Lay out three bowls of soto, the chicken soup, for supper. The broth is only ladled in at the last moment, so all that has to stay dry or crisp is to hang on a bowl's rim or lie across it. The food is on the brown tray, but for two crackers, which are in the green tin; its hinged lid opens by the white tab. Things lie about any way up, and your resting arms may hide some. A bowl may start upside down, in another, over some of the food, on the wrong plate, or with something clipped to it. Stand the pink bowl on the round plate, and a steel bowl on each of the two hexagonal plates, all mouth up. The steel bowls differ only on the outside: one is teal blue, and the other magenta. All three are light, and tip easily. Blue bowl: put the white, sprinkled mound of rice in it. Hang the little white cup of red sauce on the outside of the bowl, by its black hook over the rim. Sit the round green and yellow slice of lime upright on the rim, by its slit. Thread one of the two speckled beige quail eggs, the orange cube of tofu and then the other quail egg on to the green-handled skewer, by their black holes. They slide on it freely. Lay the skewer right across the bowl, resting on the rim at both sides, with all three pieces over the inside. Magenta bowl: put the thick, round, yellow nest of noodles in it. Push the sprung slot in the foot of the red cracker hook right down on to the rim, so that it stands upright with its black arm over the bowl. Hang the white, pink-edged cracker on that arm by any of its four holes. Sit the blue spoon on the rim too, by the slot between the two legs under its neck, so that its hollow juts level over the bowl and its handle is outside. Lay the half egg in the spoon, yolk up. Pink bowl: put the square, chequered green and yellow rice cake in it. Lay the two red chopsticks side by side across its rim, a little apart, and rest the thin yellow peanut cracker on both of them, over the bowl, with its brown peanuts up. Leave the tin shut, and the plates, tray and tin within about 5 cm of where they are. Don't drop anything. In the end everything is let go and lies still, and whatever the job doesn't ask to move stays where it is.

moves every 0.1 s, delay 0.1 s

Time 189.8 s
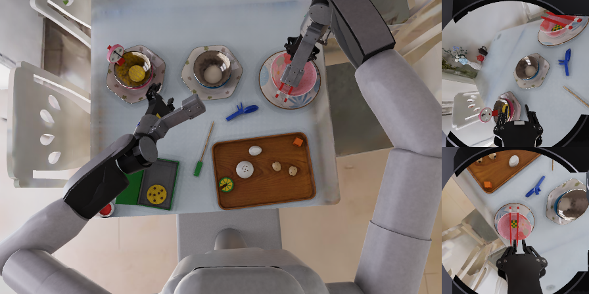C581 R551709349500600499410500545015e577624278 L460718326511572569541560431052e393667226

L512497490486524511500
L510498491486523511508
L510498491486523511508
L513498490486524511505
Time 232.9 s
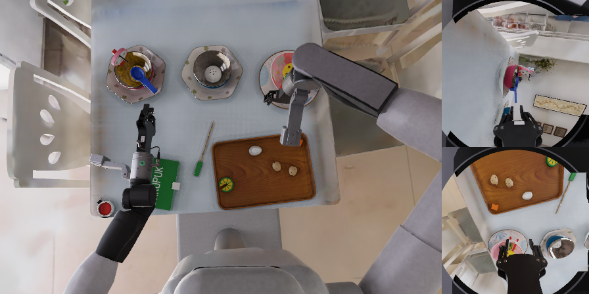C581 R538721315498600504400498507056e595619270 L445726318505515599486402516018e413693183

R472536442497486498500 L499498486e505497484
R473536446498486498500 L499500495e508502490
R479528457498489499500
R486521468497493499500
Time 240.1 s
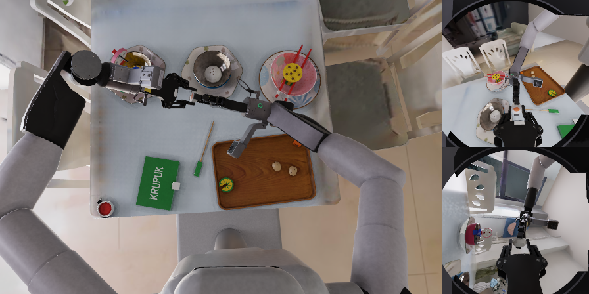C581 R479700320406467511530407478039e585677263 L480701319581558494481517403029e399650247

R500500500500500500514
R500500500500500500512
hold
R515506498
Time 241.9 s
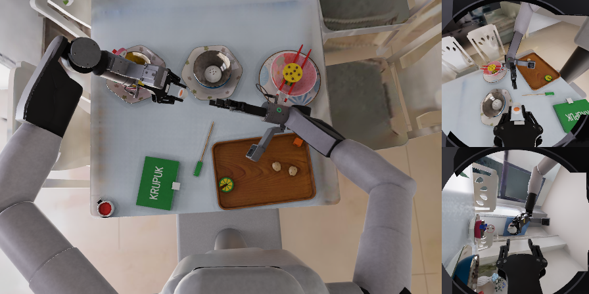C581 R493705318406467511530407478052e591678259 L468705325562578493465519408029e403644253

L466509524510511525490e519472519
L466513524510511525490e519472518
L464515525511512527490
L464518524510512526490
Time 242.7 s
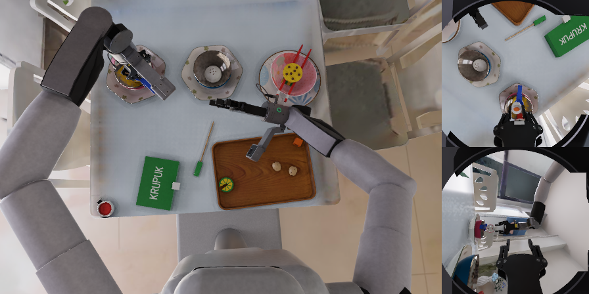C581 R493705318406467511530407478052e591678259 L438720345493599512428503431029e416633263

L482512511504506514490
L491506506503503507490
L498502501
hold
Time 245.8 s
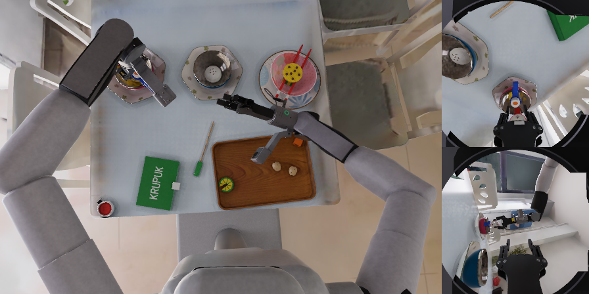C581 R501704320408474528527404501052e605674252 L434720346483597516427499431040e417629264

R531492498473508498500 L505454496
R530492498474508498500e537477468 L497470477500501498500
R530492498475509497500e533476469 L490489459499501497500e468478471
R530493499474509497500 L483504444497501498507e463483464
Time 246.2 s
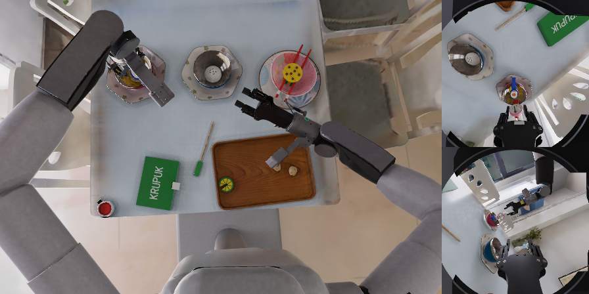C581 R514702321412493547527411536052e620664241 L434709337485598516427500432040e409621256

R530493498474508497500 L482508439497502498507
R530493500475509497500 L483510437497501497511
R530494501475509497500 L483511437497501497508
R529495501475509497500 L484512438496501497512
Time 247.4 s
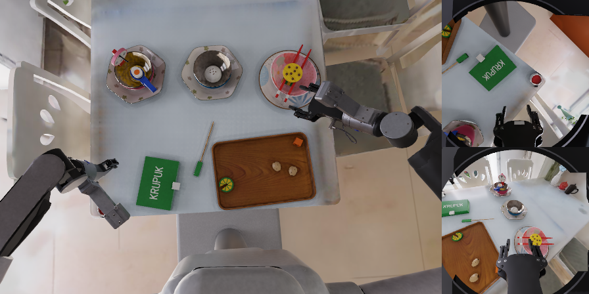C581 R552703320437565542549492587052e633642224 L413727264495600504422499437061e382638193

R513496505489505499500 L488521444496500497500
R505498502494502500500 L492516458497500497500
R501498502 L495512470498499498500e507487477
L498506485e502484492
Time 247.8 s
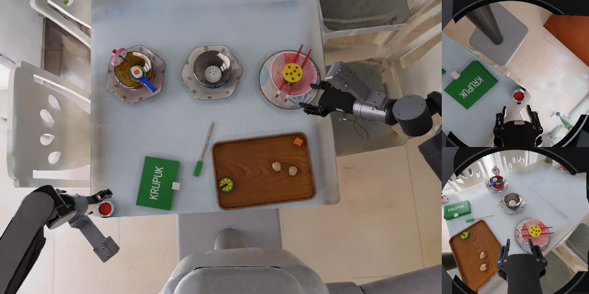C581 R555703321439570538553500585052e632642226 L410734248499600502422500437061e386642176

L498502491
L499500498
hold
hold
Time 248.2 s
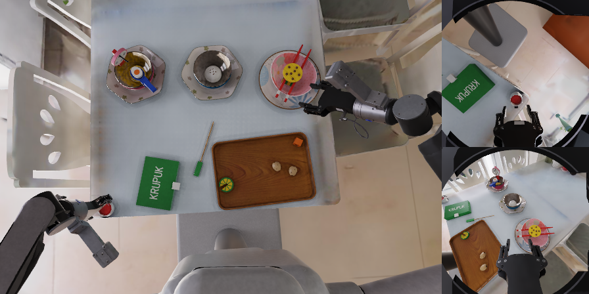C581 R555702321439570537552500585052e632642226 L409735246498600500422499437061e386639175

L500511500
L500522500
L500524497
L500522497499499500500
L500517497e495493514
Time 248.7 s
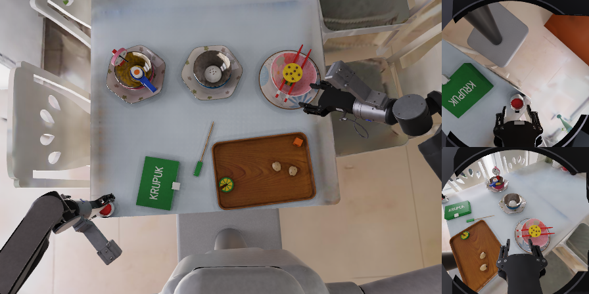C581 R555702321439570537552500585052e632642226 L409743247498600501423499437061e385639179

L500512497e496493512
L499509497
L499507499
L499504499499500500460
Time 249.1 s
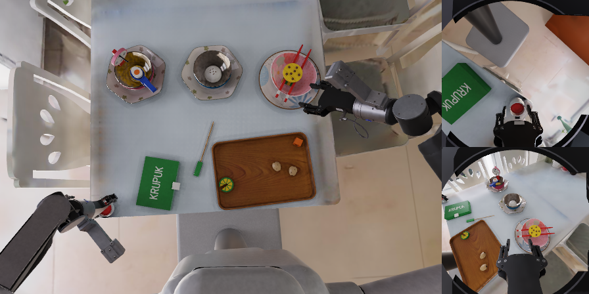C581 R555702321439570537552500585052e632642226 L409746246498600501423499437061e383637182

L499502498499500500460
L500501498500500500460
L500501498500500500460
L500501498499500499460
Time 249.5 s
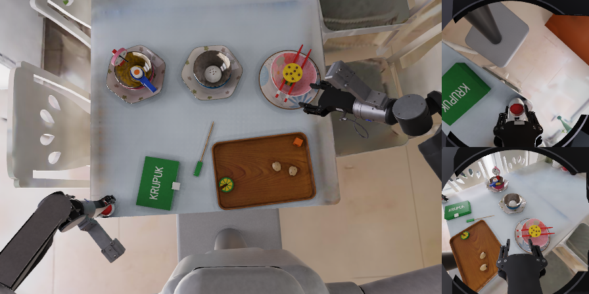C581 R555702321439570537552500585052e632642226 L409747246498600501422499437046e383637183

L500501499499500499460
hold
hold
hold
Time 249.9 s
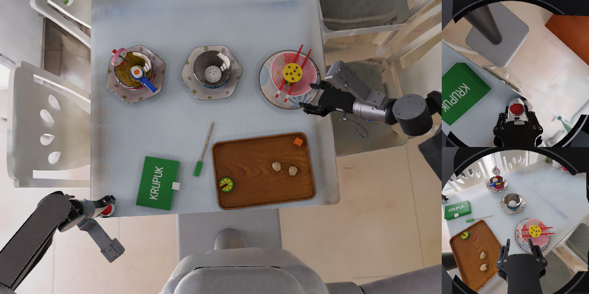C581 R555702321439570537552500585052e632642226 L409747246498600500422499437046e383637183

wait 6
L501488500
L503474501
L519474522501505500490
L534481540502509500490
L545484550502512500490
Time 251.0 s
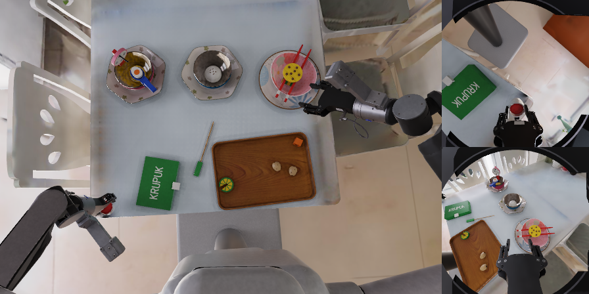C581 R555702321439570537552500585052e632642226 L416738252499600499419498441046e383637190

L546484552501513500490
L546484553501514500490
L546485554501513501490
L547486553501513501490e520500572
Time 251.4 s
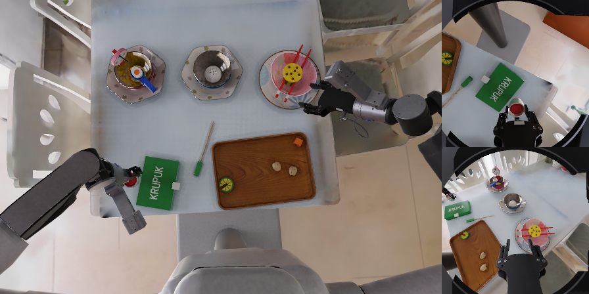C581 R555702321439570537552500585052e632642226 L436733273499600499410499456046e384636219

L547486554501513501490e527500567
L549490552501512499490
L549492553501513500490
L548494553500512500490
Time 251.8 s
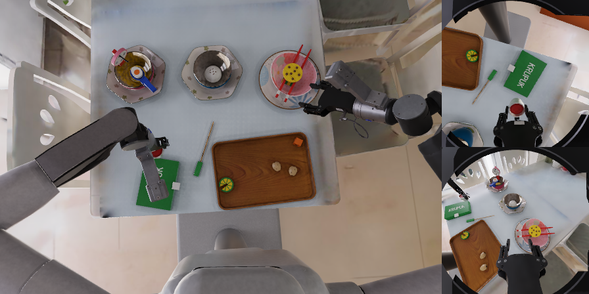C581 R555702321439570537552500585052e632642226 L455728294499600501404499473046e397634245

L549496553500512500490e553490552
L548497553501512500490e558490547
L546496553502512501490
L545497551501511501490
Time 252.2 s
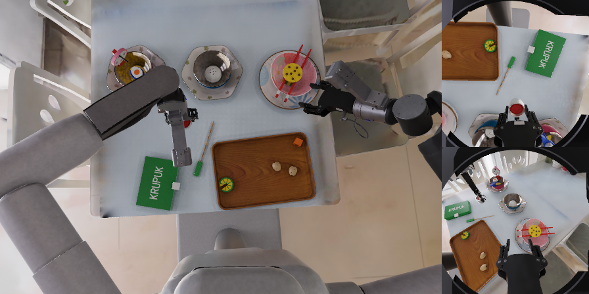C581 R555702321439570537552500585052e632642226 L474726315499600501400499491046e419633264

L546498549500511500490
L536498537500508500490
L525499526500505500490e544500510
L512500513e523497505
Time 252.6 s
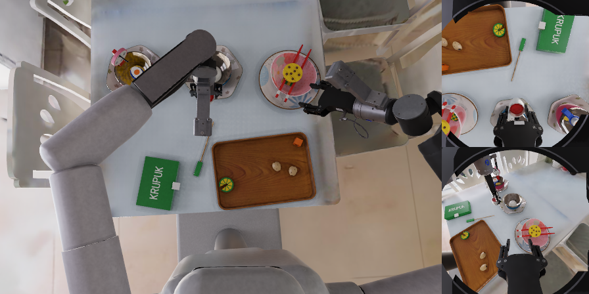C581 R555702321439570537552500585052e632642226 L490726330500600500400500504046e438635272

L501499507
L497499502
L498500501
hold
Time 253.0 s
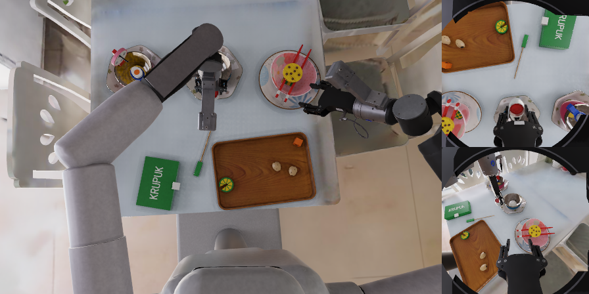C581 R555702321439570537552500585052e632642226 L491726332499600501400499504046e443636273

hold
L498506502
L498511503
L500514501500499500490
L500513500
L500512501
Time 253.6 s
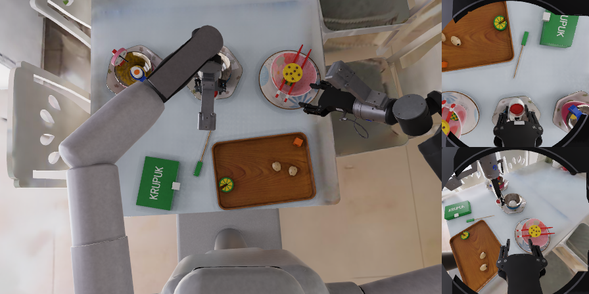C581 R555702321439570537552500585052e632642226 L490730333499600501400499504046e444638273

L500511502
L500511501
L500511501
L500509501
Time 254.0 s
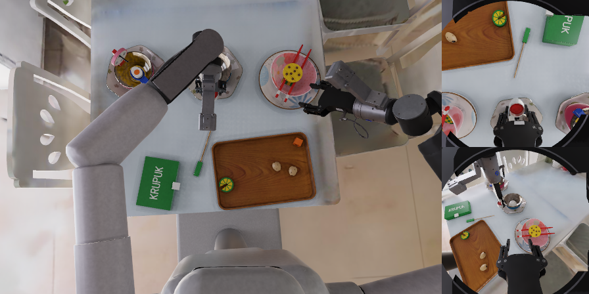C581 R555702321439570537552500585052e632642226 L490734334499600501400499503046e446640274

L500507500
L500504500
hold
L500500500500500500514
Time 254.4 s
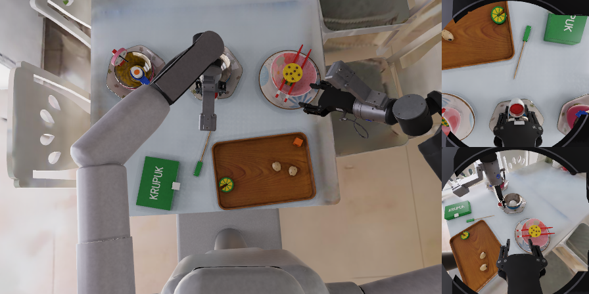C581 R555702321439570537552500585052e632642226 L490736334499600501400499503046e447642274

L500500500500500500512
L499500500500500500509
hold
hold
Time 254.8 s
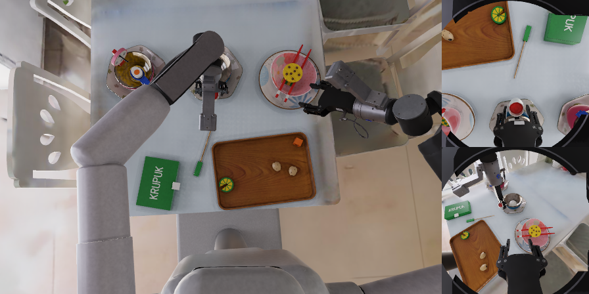C581 R555702321439570537552500585052e632642226 L490736334499600501400499503056e447641274

hold
R491506490501495501500 L500491499
R483511479501490503500 L500481500
R472521463500485504509 L500469502
R467527454500481505509 L500463502
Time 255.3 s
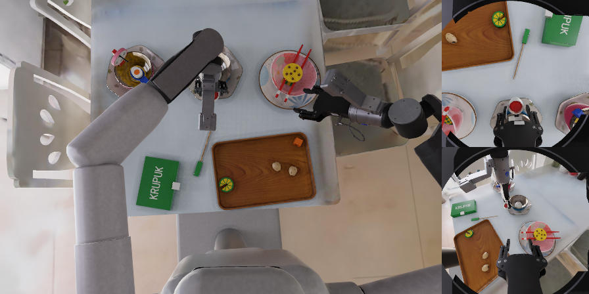C581 R548705314432566531541499591055e632643226 L490730333499600500400499503056e445637273

R463531449499479506506 L500456502501499499500
R463532450499479506500 L499451502
R462534450499480506500 L492463502498488494500
R463536451499480506500 L485478500496477490500e476479493
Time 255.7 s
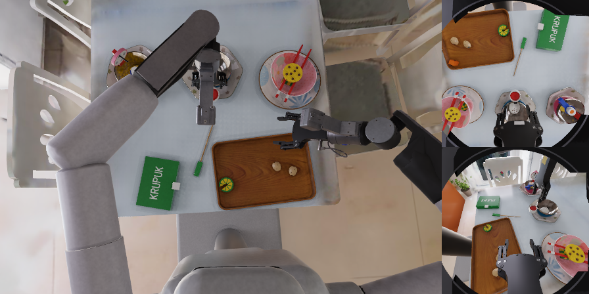C581 R533717294421560509512500599060e630648229 L490713333503600499400503496056e439629272

R465539452499480506500 L476488499495472490500e470482490
R465541453499481506500 L473489500495473491500
R467540455499482506500e483535515 L475491499495473490500
R468538457499483506500e480537513 L476491498494472489500
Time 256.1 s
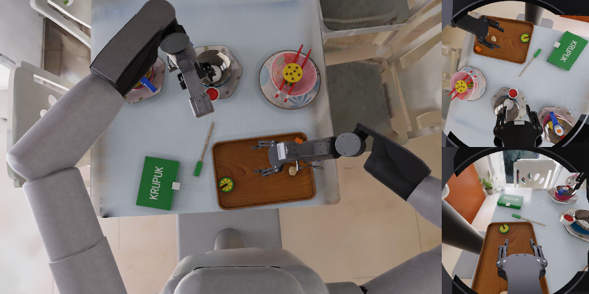C581 R519733276417554486483500599061e625658236 L481709332520598496412516456056e427624268

R475528468499488505500 L479491497494473489500
R483519476499491503500 L479491498495473489500e467494481
R492510488499496501500 L479492497495473488500e467495479
R497504496 L476494497494473490500
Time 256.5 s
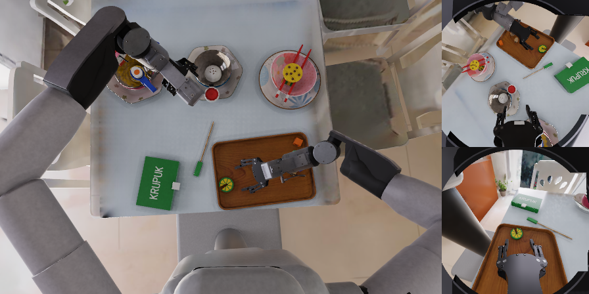C581 R512741267417549474470499595061e620666239 L473706330538593499440524424056e413624260

L477495497494472489500
L478495497495472489500
L477496496494473489500
L479497496494473489500
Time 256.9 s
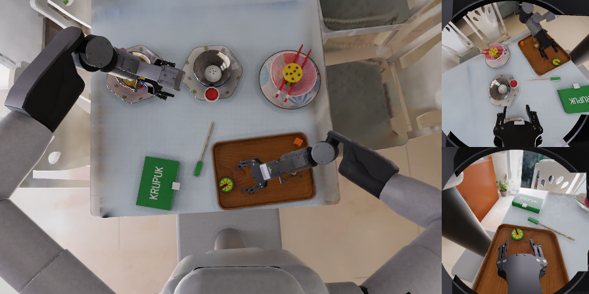C581 R512741267417550475470499595061e620667239 L464705329550586510480522405056e401625250

L479498497495473489500
L479498496495473488500
L479499496494473488500e478516468
L479500496494473489500e480517468
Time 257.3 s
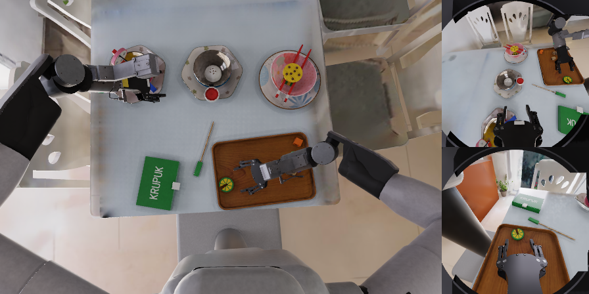C581 R512741266417550474470499595061e620667239 L456704328557579525523515404056e391628238

L481500496494474489500
L481500495494475489500
L485500496496481492500
L490500497497487494500
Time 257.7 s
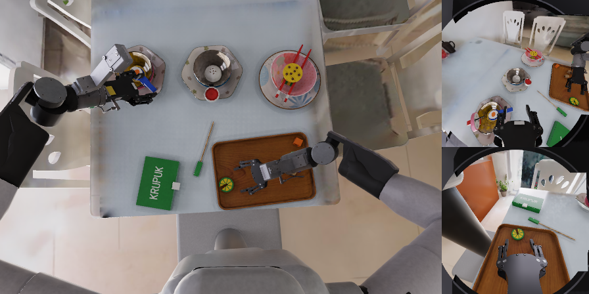C581 R512742266417550474470499595061e620667239 L448704327556573540556502417056e386633228

L497499499499494497500
hold
hold
hold
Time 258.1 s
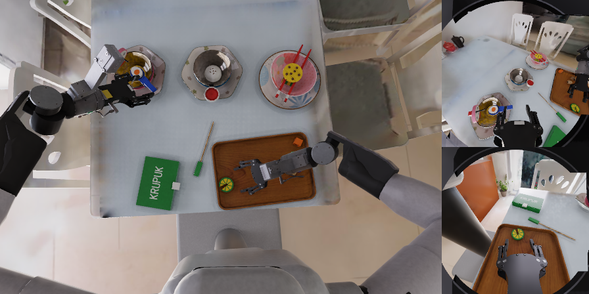C581 R512742266417550474470499595061e619668240 L448703327556572542560500420056e385633225

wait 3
R491505497
R482510493
R480512491
R483511493
R488508496
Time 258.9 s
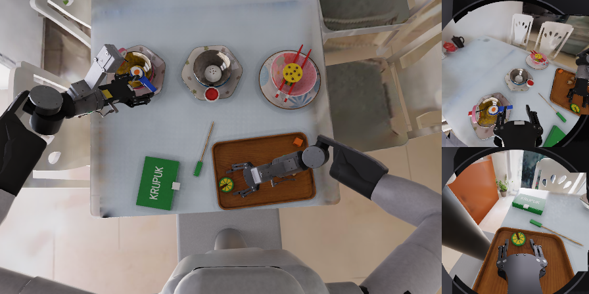C581 R505745264417549474470499595061e617671241 L448703327556572542560500420056e385634225

R491506497
R493505498
R494504498
R497502499500500500460
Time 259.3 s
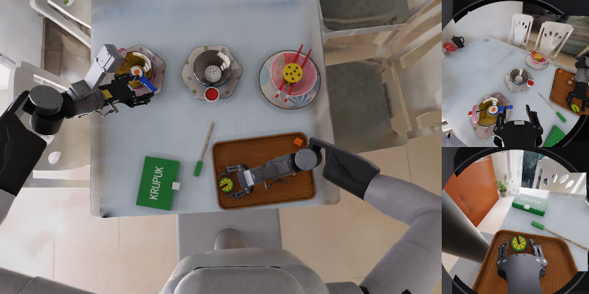C581 R502747263417549474470499595061e615673242 L448703327556572542561500420056e385634225

R500501500500500500460
R501501501500500499460
R501501501500500499460
R501500501500500500460
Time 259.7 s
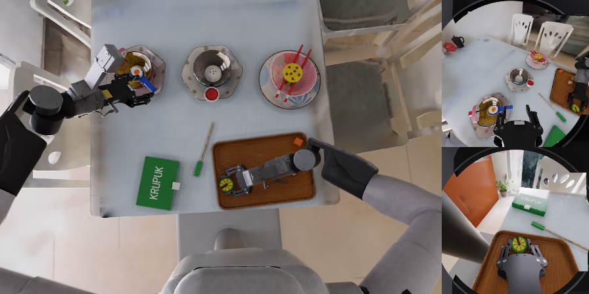C581 R502747263417549474470500595045e615673242 L448703327556572542561500420056e385634225

R501500501500500500460
R501487501
R500474501
R500470518508498494490
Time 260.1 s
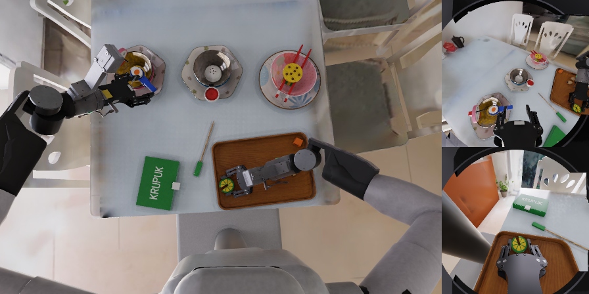C581 R502743262417549474470501595045e615671243 L448703327556572542561500420056e385634225

R501474534515497488490
R500474550521496485490
R500476557523495482490
R497476560524494482490e480490530
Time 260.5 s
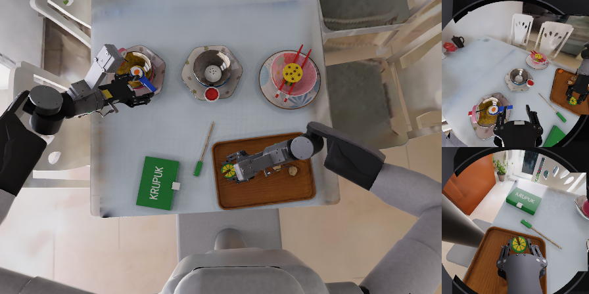C581 R504737279433573485463486592045e614665250 L448703327556572542561500420056e385634225

R496476559524494482490e476491531
R496479558523494482490
R496481559524494481490
R497485558524495480490
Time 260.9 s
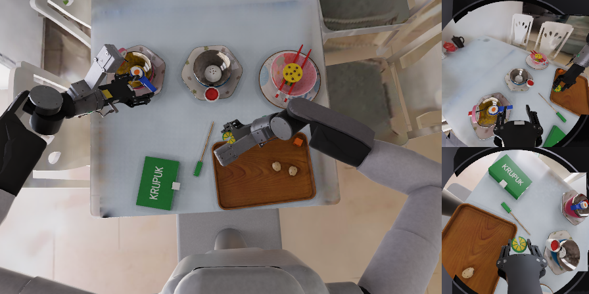C581 R504730303457590508449469580045e604659262 L448703327556572542561500420056e385634225

R497487557523494481490
R498489557522494481490
R500491557523495480490
R499492555523495480490
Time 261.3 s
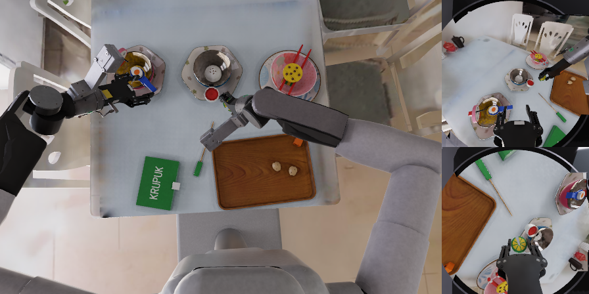C581 R504727327482592536433462563045e590652273 L448703327556572542561500420056e385634225

R499493553521495481490
R499494540516496485490
R499496528512498490490
R499497515506499495490
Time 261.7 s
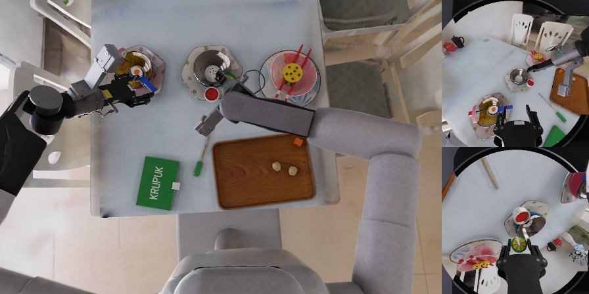C581 R504725343499582557421464550045e578647278 L448703327556572542561500420056e385634225

R500498505
R500497502
R500498501
hold
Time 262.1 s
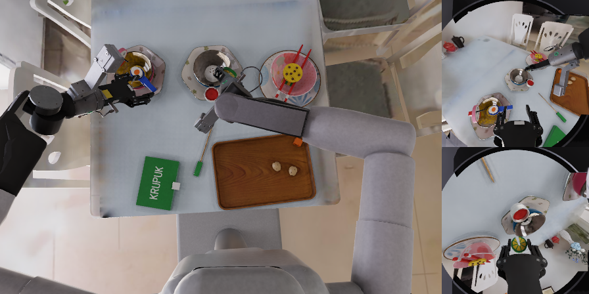C581 R504725345500581558421465549045e576647278 L448703327556572542561500420056e385634225

hold
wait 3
R499507500
R498514500501500501490
R498516499
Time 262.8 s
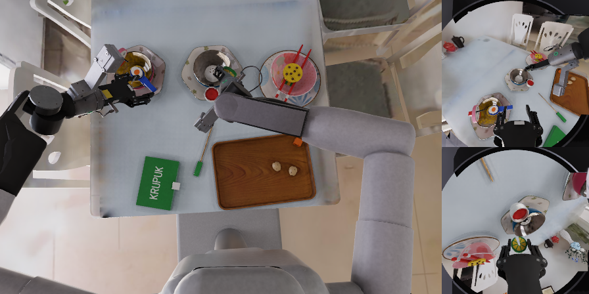C581 R504726345499581559421464549045e575648278 L448703327556572542561500420056e385634225

R499515499
R498513500
R499513500
R499513500
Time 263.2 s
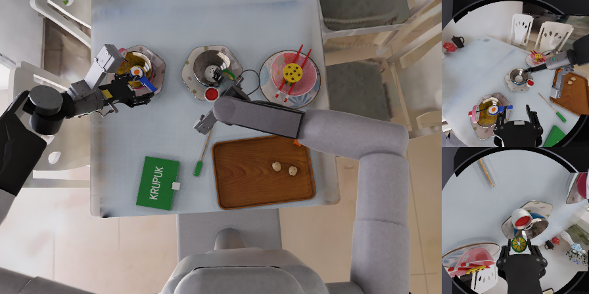C581 R503731345499581559421464549045e574651278 L448703327556572542561500420056e385634225

R500512500
R499510500
R499508500
R499504500
